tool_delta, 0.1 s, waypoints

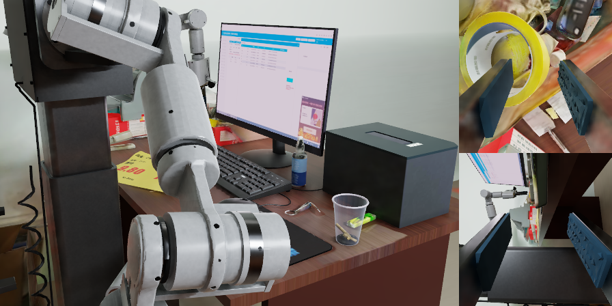R -129 451 746, 13 -1 99, 1 100 1, 45. L -101 355 1695, 7 100 -2, -20 0 -98, 36. Camera 460, 0 30 95, 100 1 0

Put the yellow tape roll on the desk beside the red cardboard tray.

R500500500500500500501 L497497535499499500490
